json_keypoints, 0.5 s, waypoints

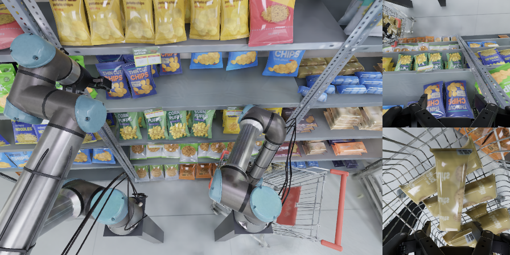R 281 -356 -616, -35 -16 -92, 57 -82 -8, 77. L 366 331 309, 45 -2 -89, 2 100 -1, 88. Camera -160 -4 877, 53 -1 -85, -2 -100 1
{"right": {"points": [322.9, -336.7, -505.7, 253.1, -316.1, -612.7, 308.0, -395.6, -620.0]}, "left": {"points": [311.6, 333.0, 415.8, 367.5, 384.6, 308.5, 364.9, 277.0, 309.4]}}

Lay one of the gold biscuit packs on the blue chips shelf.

{"right": {"points": [334.0, -323.4, -552.0, 264.1, -304.7, -659.1, 319.8, -383.0, -665.8]}}
